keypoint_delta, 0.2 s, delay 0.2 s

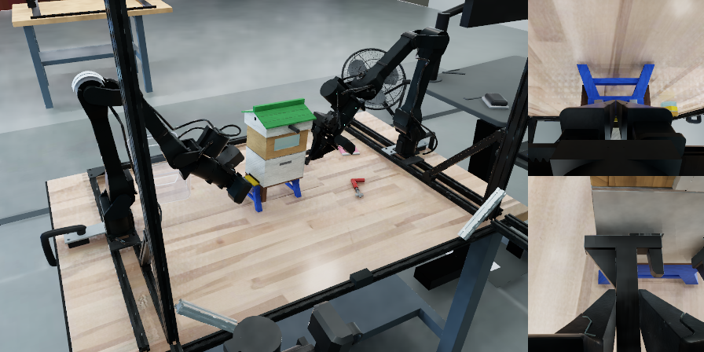R 143 616 1117, -59 73 -36, -53 -1 85, 11. L -56 667 1031, 65 64 41, -54 0 84, 0. Camera 731, 0 52 85, 100 0 0

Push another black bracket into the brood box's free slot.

R501501494489500518501498499 L500500500498500504502500497
